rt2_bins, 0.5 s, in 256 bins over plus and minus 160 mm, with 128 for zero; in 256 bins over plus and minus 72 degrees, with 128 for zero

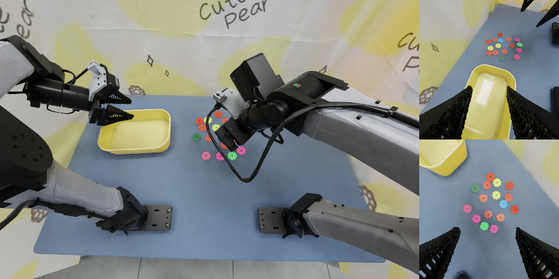R 235 -49 147, 31 29 -90, 72 -69 3, 94. L 285 259 174, 24 -70 -67, -94 -34 1, 60. Camera -9 7 561, 45 2 -89, 2 -100 -1

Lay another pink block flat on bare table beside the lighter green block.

0 127 127 126 127 128 129 1 128 128 128 128 128 128 94
